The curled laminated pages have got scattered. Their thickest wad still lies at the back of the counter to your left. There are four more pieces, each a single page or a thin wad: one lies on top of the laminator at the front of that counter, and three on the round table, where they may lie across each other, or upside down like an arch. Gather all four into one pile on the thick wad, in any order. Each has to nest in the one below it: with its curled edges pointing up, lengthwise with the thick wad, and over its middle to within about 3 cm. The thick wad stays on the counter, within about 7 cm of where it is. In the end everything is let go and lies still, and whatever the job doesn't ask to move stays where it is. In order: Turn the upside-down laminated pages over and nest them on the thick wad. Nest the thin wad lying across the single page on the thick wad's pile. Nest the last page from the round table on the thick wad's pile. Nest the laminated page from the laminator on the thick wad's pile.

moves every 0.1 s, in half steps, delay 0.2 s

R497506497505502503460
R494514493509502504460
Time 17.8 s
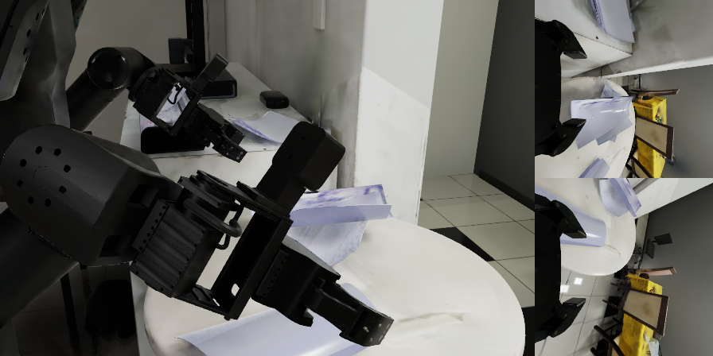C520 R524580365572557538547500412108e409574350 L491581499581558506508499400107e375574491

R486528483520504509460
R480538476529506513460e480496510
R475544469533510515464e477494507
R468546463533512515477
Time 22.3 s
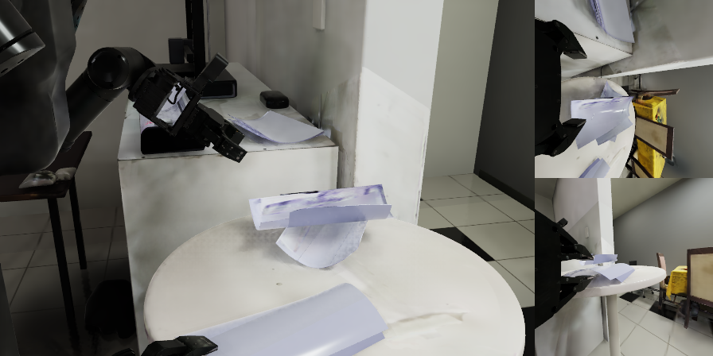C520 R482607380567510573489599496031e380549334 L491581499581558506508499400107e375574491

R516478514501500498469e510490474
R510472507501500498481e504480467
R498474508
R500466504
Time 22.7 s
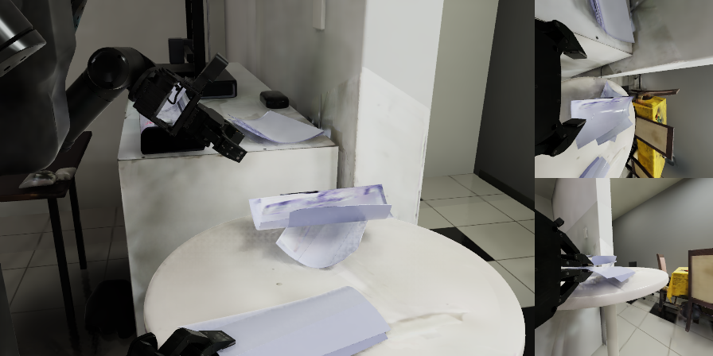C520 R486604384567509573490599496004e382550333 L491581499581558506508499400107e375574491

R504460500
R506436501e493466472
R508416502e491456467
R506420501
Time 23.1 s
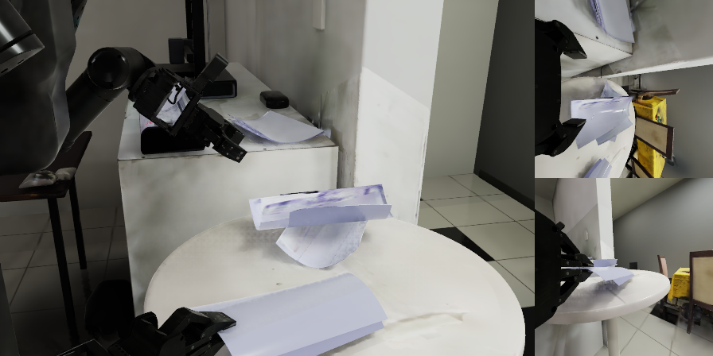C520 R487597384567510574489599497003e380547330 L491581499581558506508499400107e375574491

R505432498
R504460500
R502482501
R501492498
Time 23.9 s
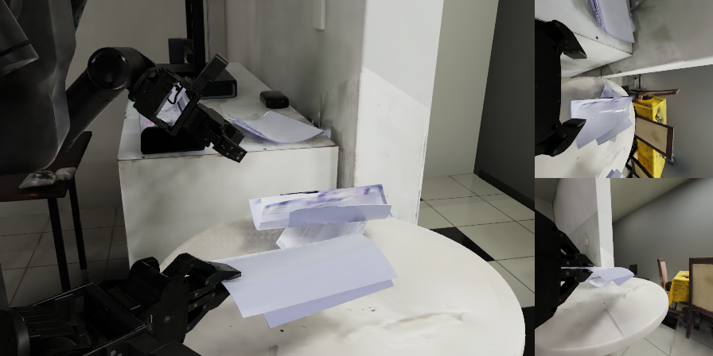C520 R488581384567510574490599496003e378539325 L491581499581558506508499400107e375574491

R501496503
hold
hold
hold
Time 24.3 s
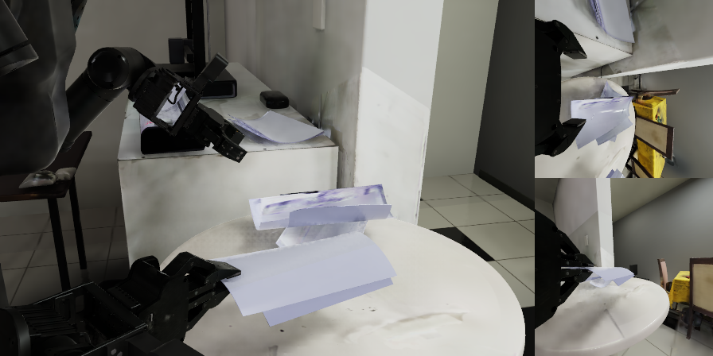C520 R488581384567510574490599496003e378538324 L491581499581558506508499400107e375574491

hold
R502492505497500497497 L500500500500500500460
R506486511495498491497 L500500500500500500460
R511472523488496483497 L500500500502502501460
R518458533485496475497 L503502499503502499460e491490533
R523450541483496470497 L506504496509508500470e487480558
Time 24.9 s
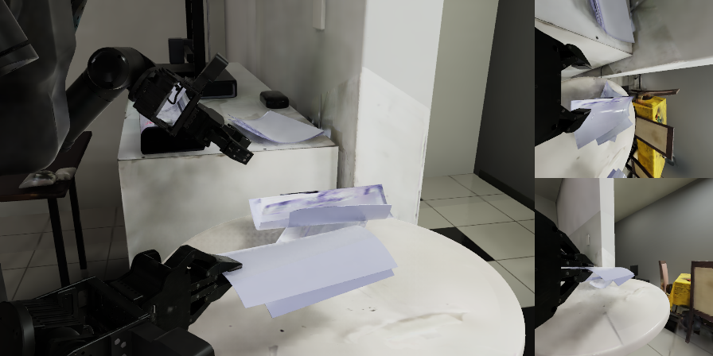C520 R489579386566509574494600493003e379539325 L491581499581558506508500400072e374573493

R525452547483496470497 L506512501515512500483
R528456553483496470497e522526501 L513510491518516499495
R530460554481496469497e528530497 L515512487522520501500
R526462558481494469497 L517504488522522499500e512468578
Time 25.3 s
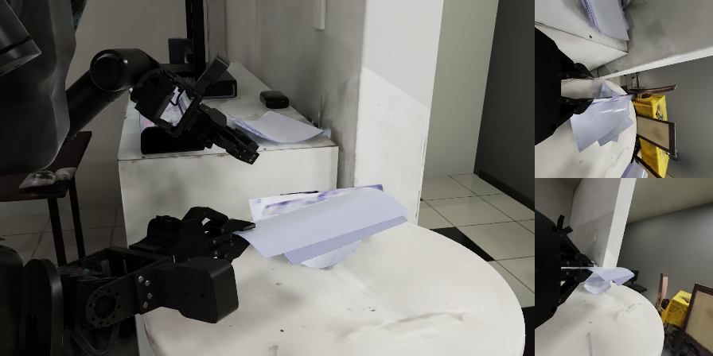C520 R494570395565506575515597479003e380543327 L493582499582557506502507400037e373570503

R528464559482494467497 L517498488522520499500e520468575
R531468561483494470497 L516492490522520499500
R533470562483494470497 L518486489523522497500
R532472563482494467497 L517484492525520498500
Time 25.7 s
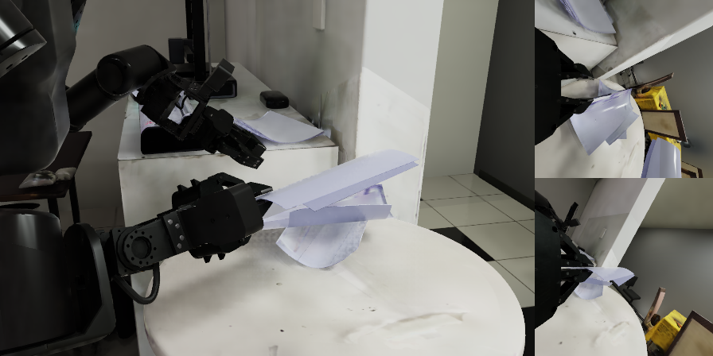C520 R499564406563503577536587467003e387551328 L496582497583556503488523404037e376564517

R532476563482494467497 L513482491522520499500
R532482563483494470497 L512478492523520497500
R533488562483496470497 L511478494523520497500
R532492563481496469497 L510478492523522497500
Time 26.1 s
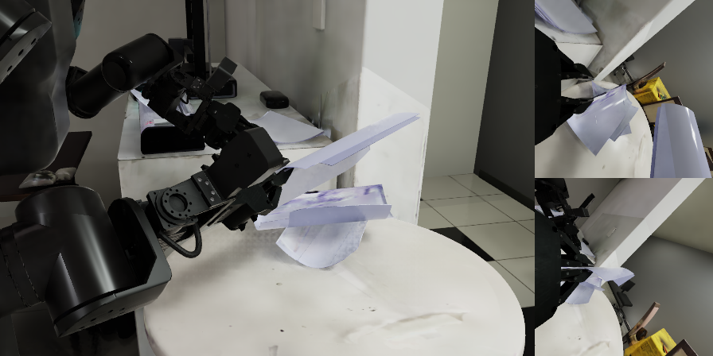C520 R506560419561501580556571457003e397561332 L499579496584555500475539412037e382557529

R533496566481494469497e571534517 L510476493523520497500e535446554
R533498566481494469497 L508478493523520497500
R532502563480494471497 L511476494525522498500
R532508563482494472497 L510478493525522498500
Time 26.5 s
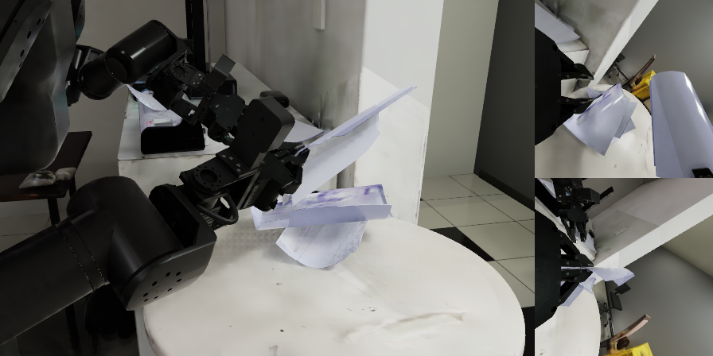C520 R512559432558499582571550450003e410569336 L501575495584554497463554424037e388548539

R534510564481494469497 L509476495523520497500
R532516565481494469497 L506476492522520499500
R531516563483494470497 L507474494523520497500
R529520557480494471497 L508476497523520497500
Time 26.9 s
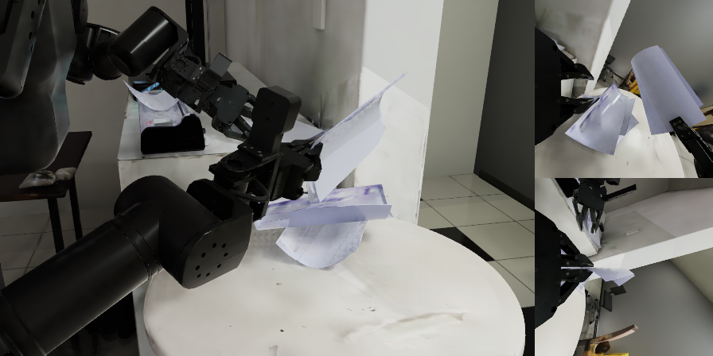C520 R519561445554499584581525448003e424573340 L503570494584554494454566441037e394537547

R526520554480496471497 L507478494523520497500
R517514539481496469497 L507478494523520497500
R511510525482496467497 L505478494522520499500
R508504510480500467497 L506478496522520499500
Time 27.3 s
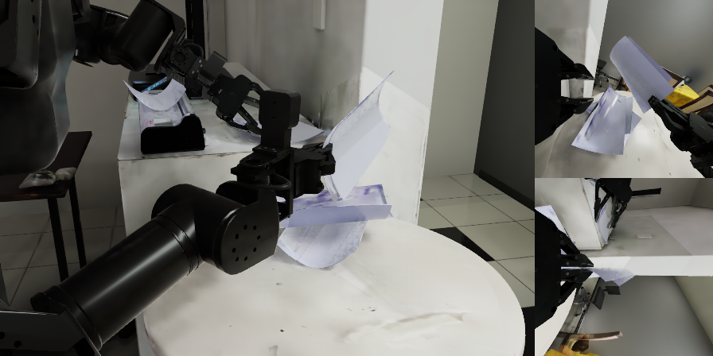C520 R524565454552500585585502448003e434575345 L505566493584554492448574458037e398529550

R503504503478500466497 L507478494523520497500
R501500503473500454497 L505480498523520497500
R502502501468500446497 L505482498522520499500
R502500501459500431497 L508480502524518500500
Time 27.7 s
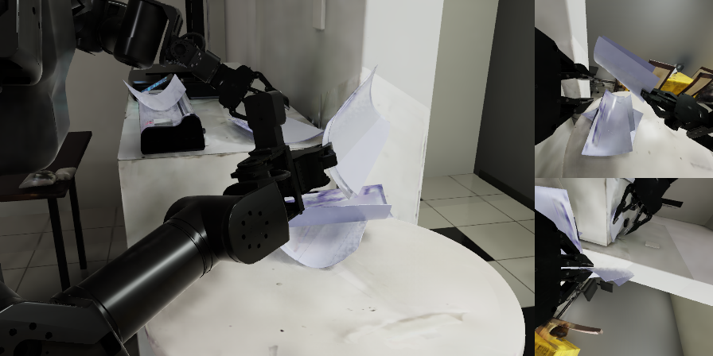C520 R525566458551499586582468452003e441573343 L506560492583554487444581482037e399522552

R503502499454500424497 L509482500522516499500
R502502501470500451497 L506488501512510497500
R502500501475500458497 L504492502510508498500
R502500501472500452497 L504492500513510500500
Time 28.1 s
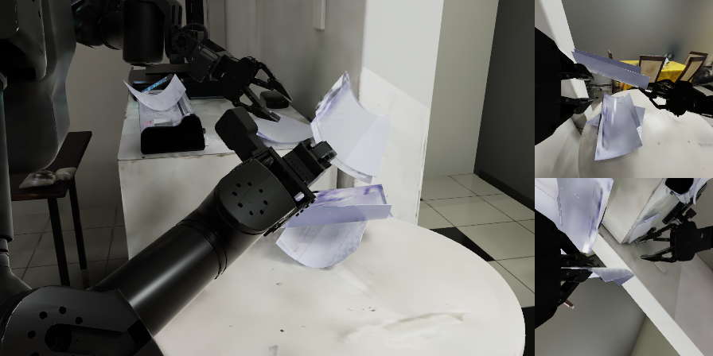C520 R525566457551499586555423467003e448569337 L508556491582556485444583502037e400519553

R504500500472500452497 L506490501513510500500
R504500500477502463497e511494494 L505492503509508500500
R504500500477502463497e511494496 L505492503509508500500
R502500501474500455497 L508490502512508499500
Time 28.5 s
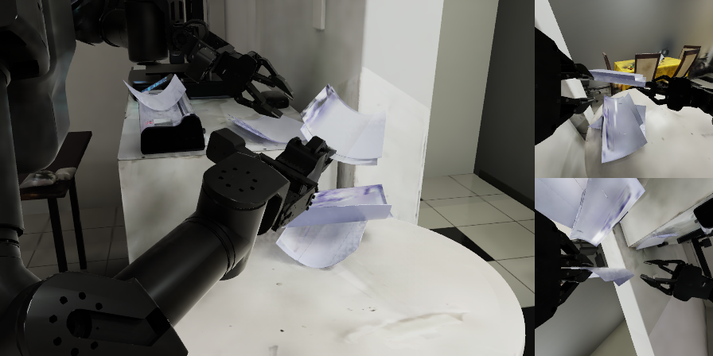C520 R525566458550499586526405484003e453566334 L508555490581556484445583513037e399518553

R503498499482500467497 L507492503510504498500
R505498498492502488497 L504498502
R503498499496502494497 L500500500502502501500
hold
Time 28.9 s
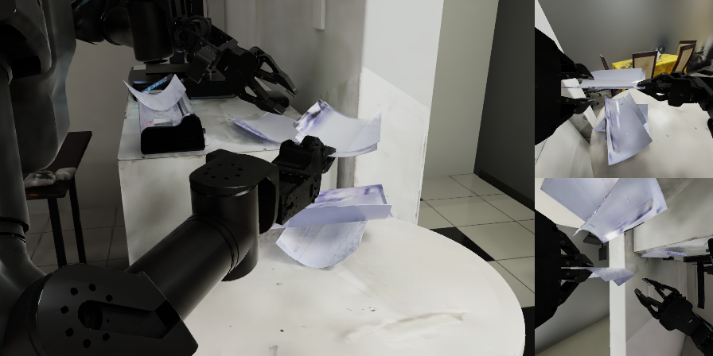C520 R525567458550500586503400498003e455565333 L509553491581557484446582520037e400517553

hold
R504498500
R504498500
hold
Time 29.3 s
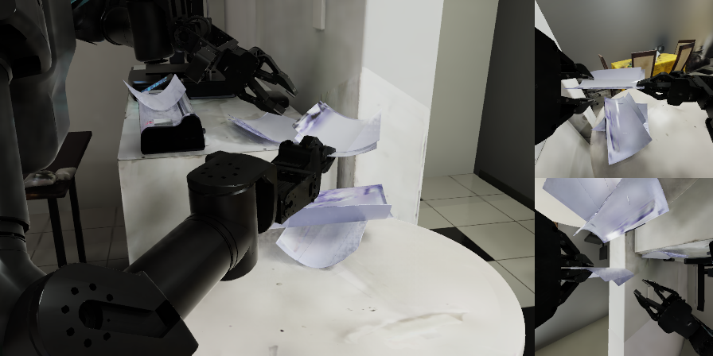C520 R524566458551500586501400499003e455564333 L509553490580557484446582521037e400517553

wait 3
L510504498
L517508497
L527516495501500503500
L532522493
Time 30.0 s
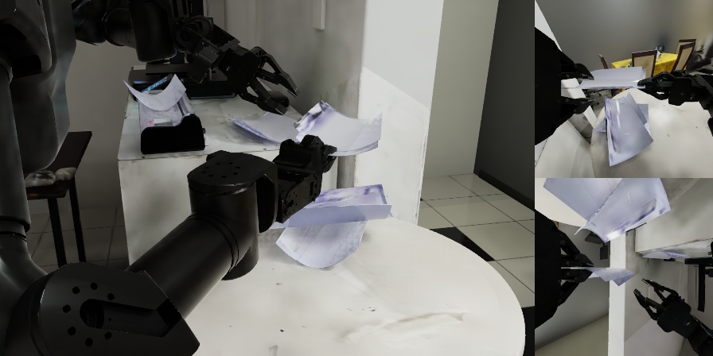C520 R525566458551500586500400499003e455564333 L511553491580557484446582521037e401519553

L530520492
L518514495
L513512495
L513512495
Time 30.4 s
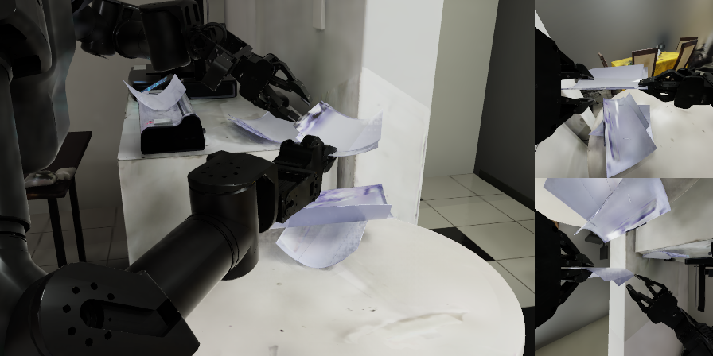C520 R525566458551500586500400499003e455564333 L516557490580558484445581522037e406525551

L513512495
L511510496
L508510497
L508508497
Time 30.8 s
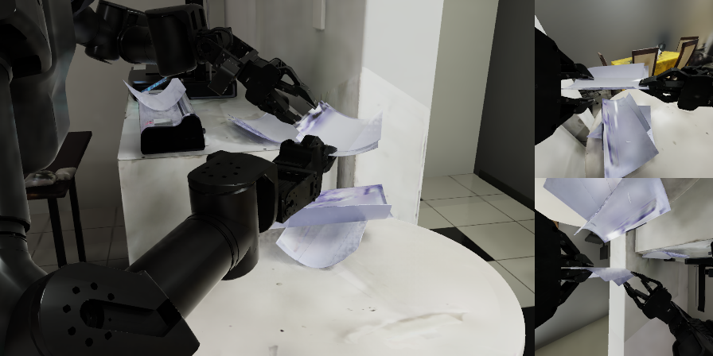C520 R525566458551500586500400499003e455564333 L519559489580558484445581521037e408528551

L506506496
L504506495
L503506497502502501463
L503506497502502501463
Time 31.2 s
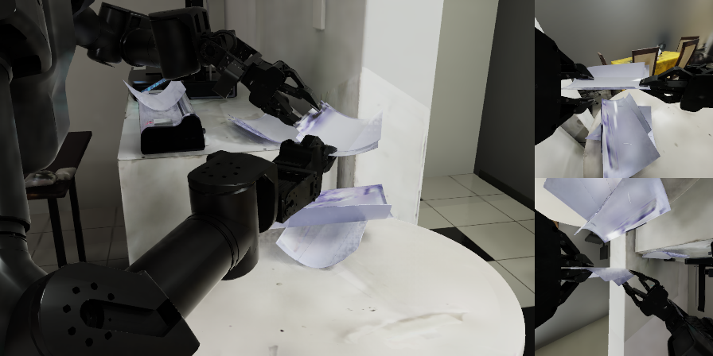C520 R525566458551500586500400499003e455564333 L521560489580558484445581521037e410529550

L503502499500500500477
hold
hold
hold
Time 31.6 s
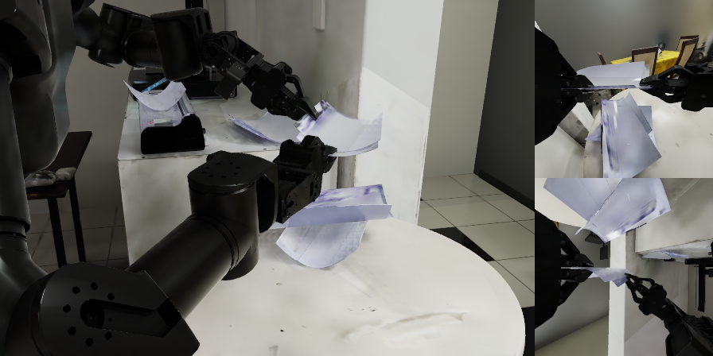C520 R525566458551500586500400500003e455564333 L521560489580558484445581522004e410530550

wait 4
R501500498501500498528
R499500497501500498528
R496502494500500500521
R493502490500500500506
R485500475 L490500502500498500497
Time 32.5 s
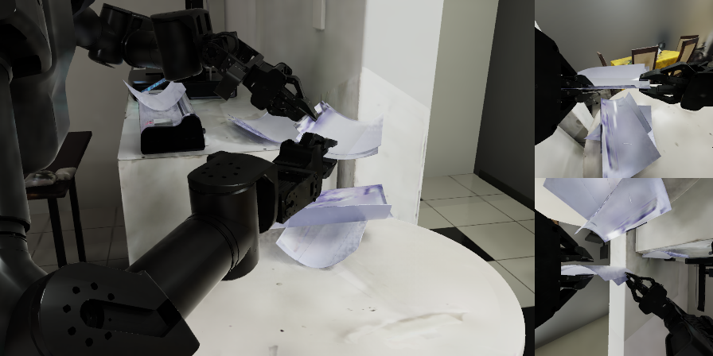C520 R525566458551499586500400499027e455564333 L521561489579559484445581522004e410530550

R478500461 L482502505500494500497
R474502446 L464506512500488500497
R469502437 L448512518501484503497
R467502434497500501540 L439516522500482504497
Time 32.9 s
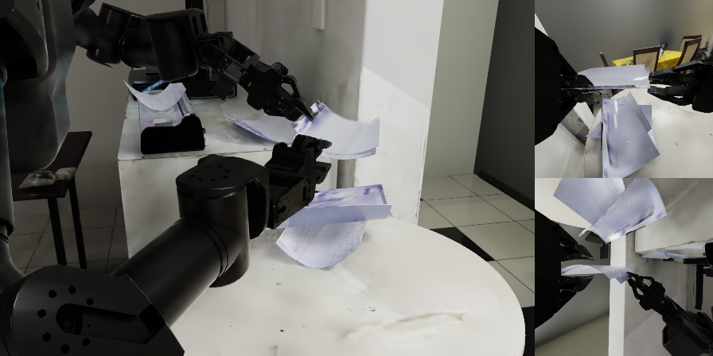C520 R521566452551499586499400499030e452562328 L519561490580558487444581520004e409529550

R467502434497500501540 L437518526499482502497
R468500435500500500527 L444520536499482502497
R468500435499500502509 L449522543500482504497
R468502435 L460518552501480503497
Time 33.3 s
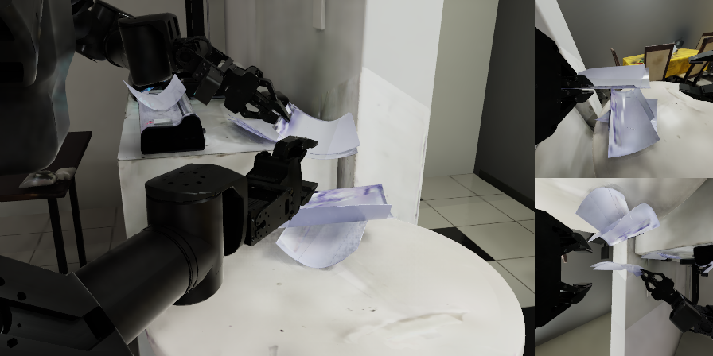C520 R515565439551499586499400499064e447553315 L507563496581559498442580512004e402526551

R467500434 L465514557499480502497
R466502436 L471512564499482502497
R466502436 L480506568502482501497
R466502436 L485502570502480501497
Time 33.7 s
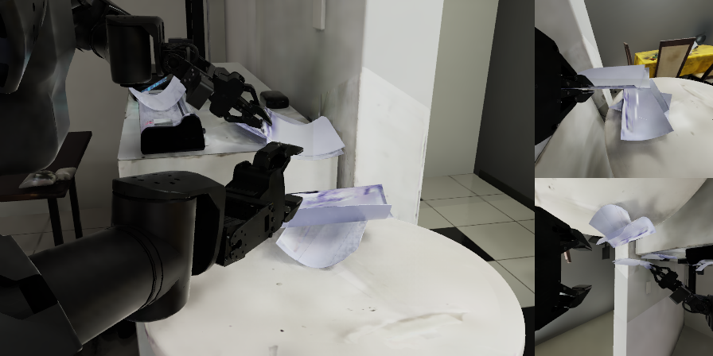C520 R509564426551499586500400499069e444538304 L499567507579561509439579503004e396520553

R465504438 L486500568502480501497
R469504448 L489494572503480499497
R472506456 L491496573503480499497
R481504474 L495490577503480499497
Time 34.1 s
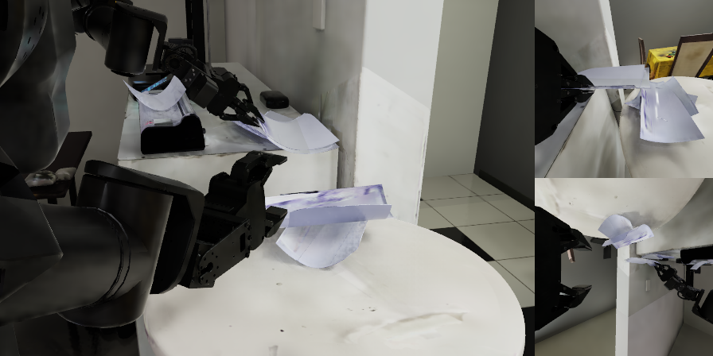C520 R503564413551498586499400499069e448518298 L495570521575563520437578494004e393511554

R488506488 L494490574503480499497
R495502496 L496486575503482497497
R496502498 L494490574501482498497
L493490576502482501497
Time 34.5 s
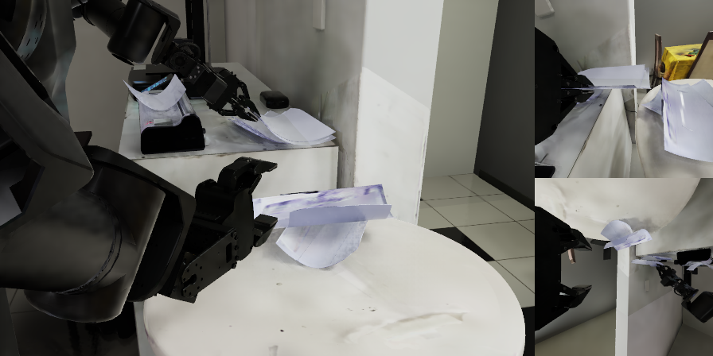C520 R500564408551500586500400500069e453507298 L492570535571563531438577485004e390503554

L493490576502482501497
L492490574501488498497
L490490575501492498497
L487496576502494501497
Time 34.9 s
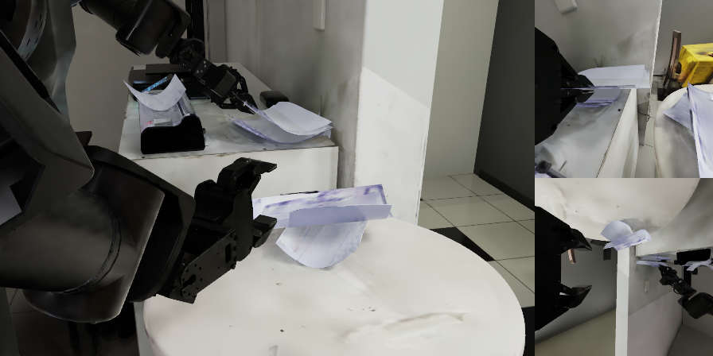C520 R500564408551500586500400500069e453507298 L490569550567564539440576477004e387497553

L490500564
L491502544
L492514532
L495520526
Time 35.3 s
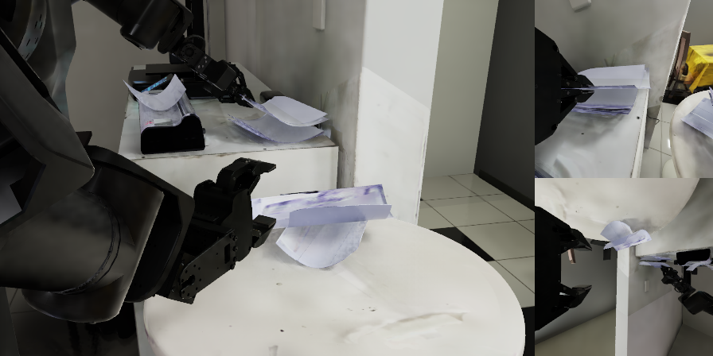C520 R500564408551500586500400500069e453507298 L489568562566564540440577476004e383490551

L494520523
L497514516
L498512510
L500512504
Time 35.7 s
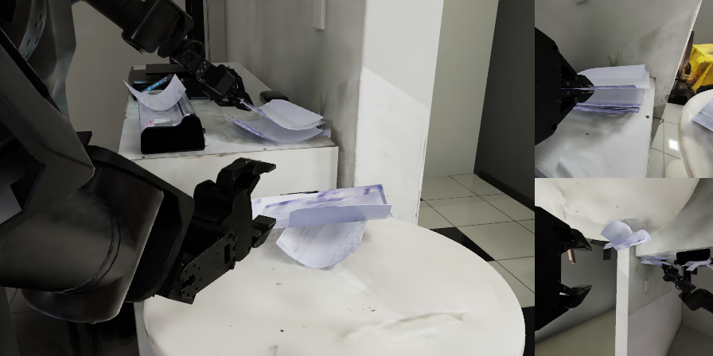C520 R500564408551500586500400500069e453507298 L487572567565564541440577476004e383489551

L501512503
L501512503
L500512504
L500508504
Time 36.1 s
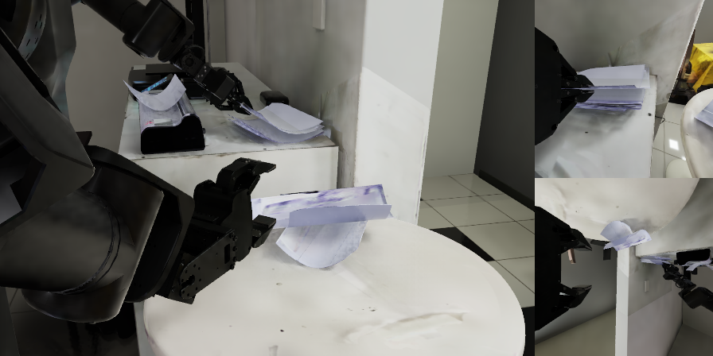C520 R500564408551500586500400500069e453507298 L487574567565564541440576476004e383490551

L501506503
L502504501
hold
hold
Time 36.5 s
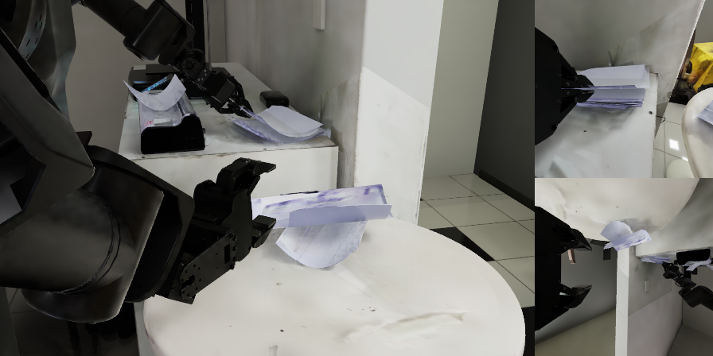C520 R500564408551500586500400500069e453507298 L487576568565564541440576476004e384491551

hold
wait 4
L499500502501498498514
L498498499500498500513
L498498495499500502510
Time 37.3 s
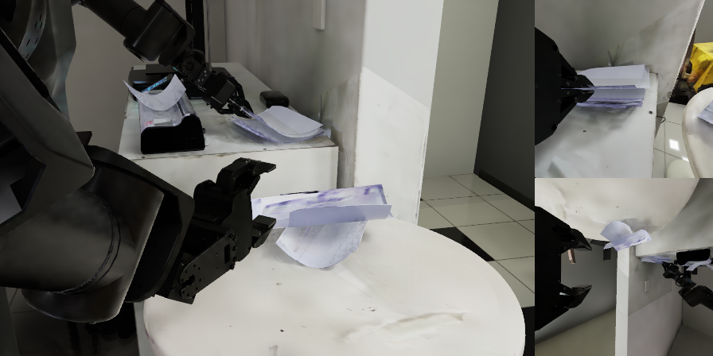C520 R500564408551500586500400500069e453507298 L487576568565563541441577476005e384491552

L499494497
L492482494
L484472486
L491466482501508498500
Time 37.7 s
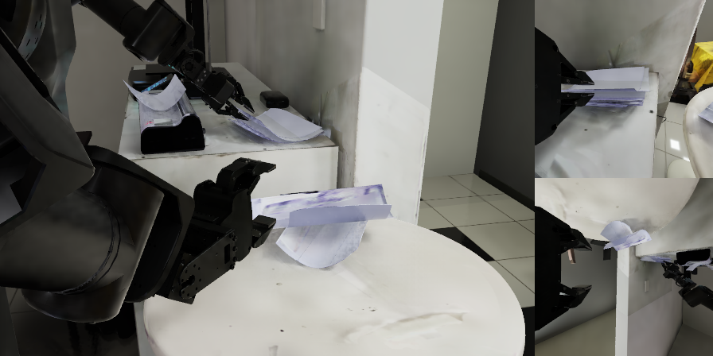C520 R500564408551500586500400500069e453507298 L486576568565564542440576476016e383490551

L498464481503514499500
L524472482504524500500
L548478482504532500500
L555488486504534500521
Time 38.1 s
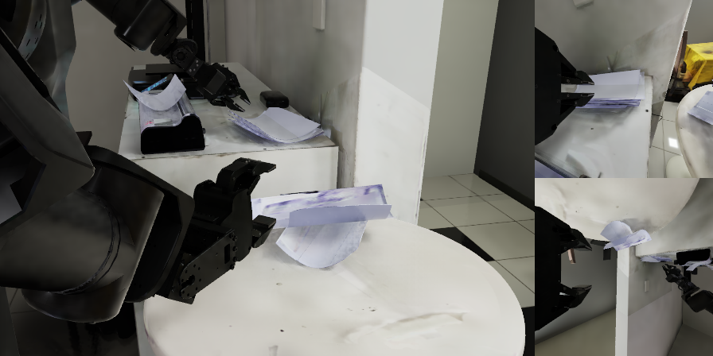C520 R500564408551500586500400500069e453507298 L486570564568563537439577482016e381484549

L560494486506536501521
L561500478505536503514
L561502473504536500500
L556504464505538498500
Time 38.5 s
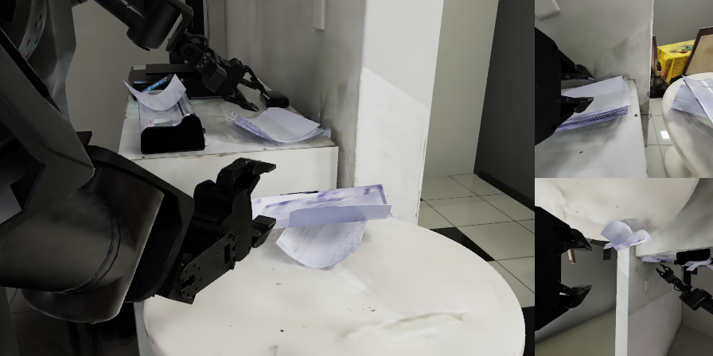C520 R500564408551500586500400500069e453507298 L497568559575563520436576502035e384485550

L552506460504538500500
L548508454504536500500
L546508453504536500500
L539512445504538500500
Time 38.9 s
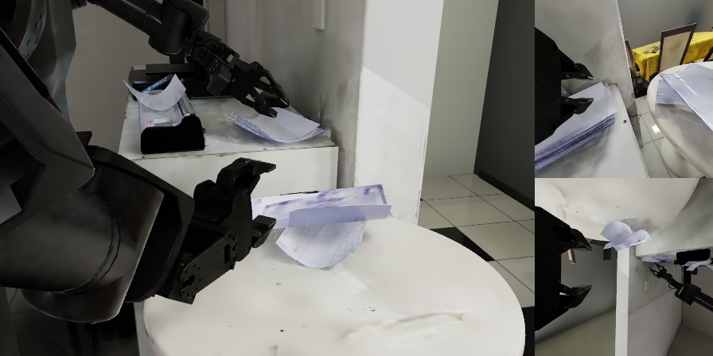C520 R500564408551500586500400500069e453507298 L508570550578563500439575523037e389495553

L536510446505536498500
L532512444503536499500
L531510442503536499500
L529508443503536497500
